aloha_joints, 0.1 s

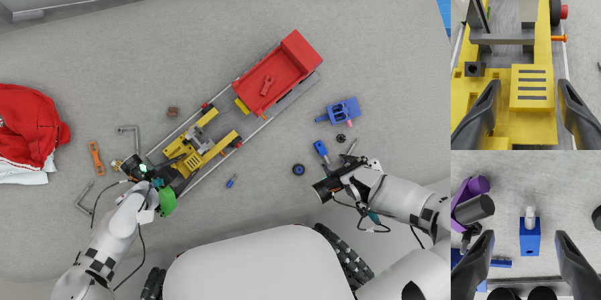R joints -34 -66 75 -10 -107 25 -23, 211 -235 22, 37 9 -92, -28 96 -1, 40. L joints -35 37 -61 13 -34 -20 -2, 274 62 62, 42 -79 -44, -88 -47 0, 38. Camera 204 9 1023, 9 -3 -100, -22 -97 1
[-0.614, 0.645, -1.067, 0.234, -0.598, -0.352, -0.027, 0.92, -0.595, -1.153, 1.316, -0.175, -1.861, 0.433, -0.395, 0.97]

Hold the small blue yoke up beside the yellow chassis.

[-0.614, 0.645, -1.067, 0.234, -0.598, -0.352, -0.027, 0.91, -0.595, -1.151, 1.315, -0.186, -1.863, 0.443, -0.400, 0.54]
